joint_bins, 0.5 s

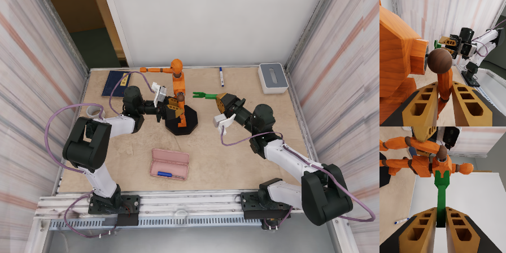R joints 20 65 28 40 -25 -90, 322 -116 280, 71 70 3, -4 -1 100, 14. L joints -19 101 49 53 75 -15, 313 30 235, -7 -100 2, -97 7 24, 20. Camera -171 4 939, 50 -1 -87, -2 -100 0

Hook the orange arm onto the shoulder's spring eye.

128 128 128 128 128 128 0 128 129 128 130 129 127 0
